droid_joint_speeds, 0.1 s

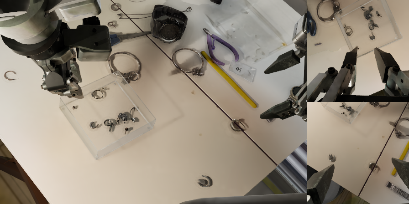R joints -89 -31 51 127 83 -33 -23, 359 -135 158, 16 44 -88, 94 -34 0, 88. L joints 107 36 -65 -121 -60 26 30, 397 150 116, 17 -36 -92, -98 -6 -16, 27. Camera -2 199 699, 52 -23 -82, -12 -97 20

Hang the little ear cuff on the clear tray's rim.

[0.00, 0.00, 0.00, 0.00, 0.00, 0.00, 0.00, 0.00, -0.18, 0.14, 0.29, -0.04, 1.59, -1.09, 0.49, 0.74]
